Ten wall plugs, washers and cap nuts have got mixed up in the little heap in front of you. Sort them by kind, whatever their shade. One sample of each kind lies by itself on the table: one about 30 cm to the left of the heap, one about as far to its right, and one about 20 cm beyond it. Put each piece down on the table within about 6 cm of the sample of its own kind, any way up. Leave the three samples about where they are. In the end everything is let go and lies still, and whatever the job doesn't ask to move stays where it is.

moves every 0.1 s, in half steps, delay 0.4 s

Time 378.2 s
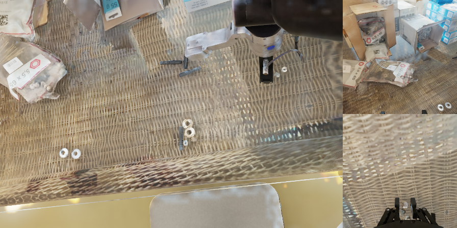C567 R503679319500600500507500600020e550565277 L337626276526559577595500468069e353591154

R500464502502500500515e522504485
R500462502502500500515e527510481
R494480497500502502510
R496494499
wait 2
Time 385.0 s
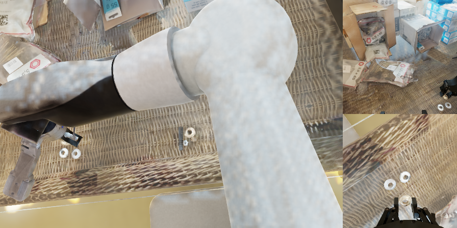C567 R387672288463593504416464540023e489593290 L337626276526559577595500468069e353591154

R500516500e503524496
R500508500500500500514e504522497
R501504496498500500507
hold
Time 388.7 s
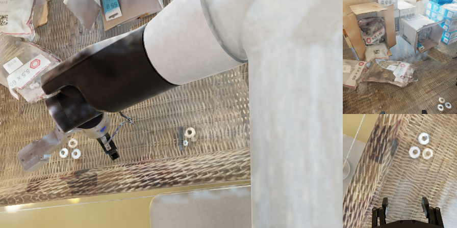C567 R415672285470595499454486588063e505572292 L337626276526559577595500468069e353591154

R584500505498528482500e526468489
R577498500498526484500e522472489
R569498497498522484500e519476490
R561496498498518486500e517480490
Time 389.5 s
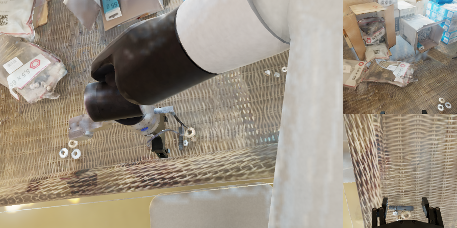C567 R448673286495600501493499600063e514559289 L337626276526559577595500468069e353591154

hold
hold
hold
hold
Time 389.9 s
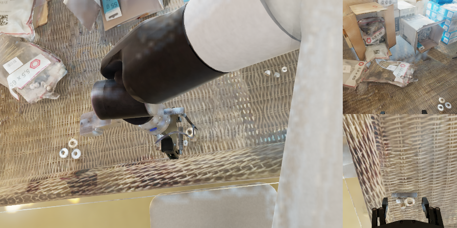C567 R454672285500600500499500600063e516557288 L337626276526559577595500468069e353591154

R500512500
R500522500
R500524498
R500524498
R498522500e486504502
R498516500e488500502
R500510500
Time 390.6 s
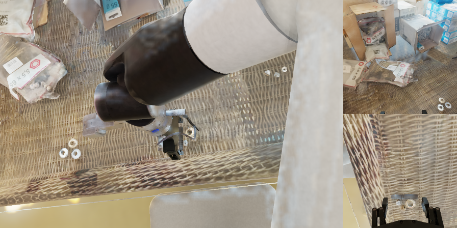C567 R455675285500600500499500600063e515559289 L337626276526559577595500468069e353591154

R500510500
R500508500500500500495
R500504502500500500495
R498502502500500502491
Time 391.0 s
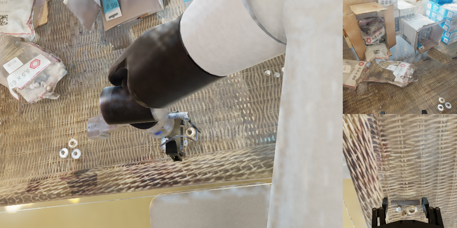C567 R455679285500600500499500600063e513560289 L337626276526559577595500468069e353591154

R498500500500502502491
R500500498500502500491
R500502498500500500491
R500502498500500500491
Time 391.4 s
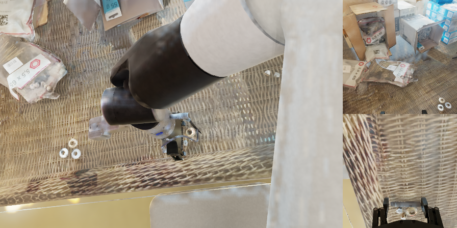C567 R455680285500600500499500600058e513561290 L337626276526559577595500468069e353591154

R500502498500500500495
R500502498500500500495
R500494498500500500495
R500486498500500500506
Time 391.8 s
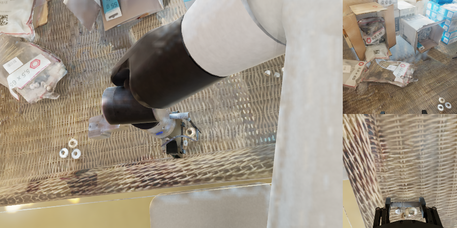C567 R454680285500600500500500600052e513561290 L337626276526559577595500468069e353591154

R500466500
R498450502
R495464505
R497486506
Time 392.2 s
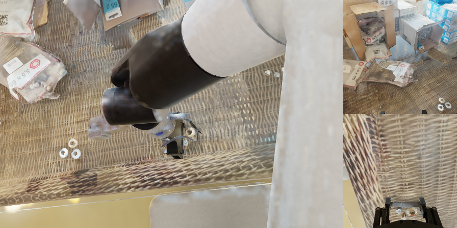C567 R455679285500600500499500600052e513560289 L337626276526559577595500468069e353591154

hold
hold
R494500513e500500500
R486504547503502504500e496502501
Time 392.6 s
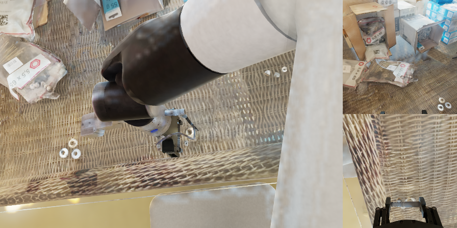C567 R455673285500600500499500600052e515556288 L337626276526559577595500468069e353591154

R480510590507502509500e494504503
R486512623509500509500e490506503
R501508645511498506500e487508504
R520502654512496500500e485508504
R537498648513492494500e485508504
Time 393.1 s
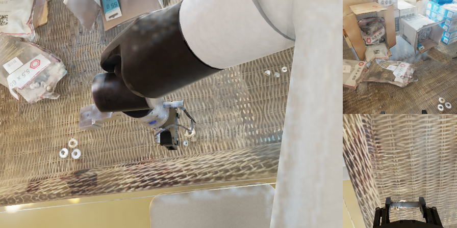C567 R453673292498600502499498600052e514556288 L337626276526559577595500468069e353591154

R547492629512492489500e485508504
R548490597508494489500e490506503
R534492561505496493500e494504501
R515498524e498502500
